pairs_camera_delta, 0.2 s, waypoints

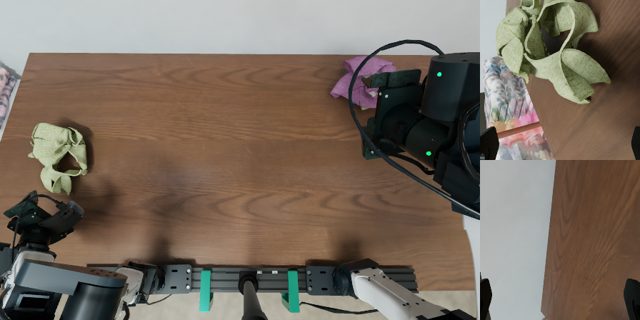R 222 -95 460, -10 -46 88, 11 88 47, 90. L -499 117 681, -32 -56 76, 33 69 65, 91. Camera 792, 1 -34 -94

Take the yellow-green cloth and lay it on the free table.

R: position x=+0 y=+0 z=+0 grip=+1 | L: position x=-7 y=-7 z=-16 rotation rx=+0.3 ry=-2.2 rz=+1.8
